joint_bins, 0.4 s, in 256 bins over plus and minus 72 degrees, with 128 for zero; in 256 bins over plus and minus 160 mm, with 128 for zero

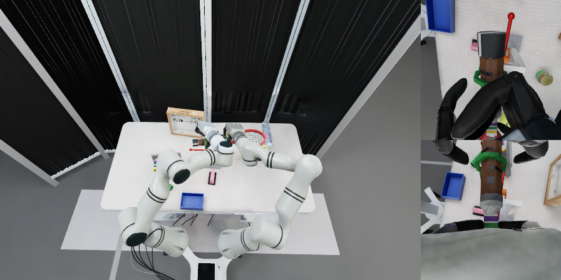R joints 78 -46 43 -108 52 51 -81, 468 -86 314, -10 57 -82, 99 12 -4, 19, tips -15 98 107, -32 116 133, -29 87 77, -41 86 60, -60 81 54. L joints -143 -76 7 -59 -103 70 108, 457 10 328, -5 -6 -100, 99 11 -6, 68, tips 21 83 125, 43 139 142, 36 84 80, 49 85 63, 64 81 53. Camera -173 -37 1255, 56 2 -83, 3 -100 -1

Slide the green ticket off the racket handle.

128 128 128 128 128 128 128 0 128 128 128 128 128 128 128 128 128 128 128 128 128 128 128 129 127 128 126 130 127 125 185 128 128 128 128 128 128 128 128 128 128 128 128 128 128 128
